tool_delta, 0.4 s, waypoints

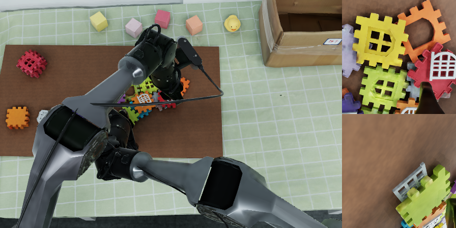R -124 925 337, 1 71 70, -51 -60 62, 0. L -9 899 394, 8 100 2, 51 -2 -86, 37. Camera 971, 0 94 34, 100 0 0

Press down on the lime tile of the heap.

R502484511499500500500 L500500500500500500499
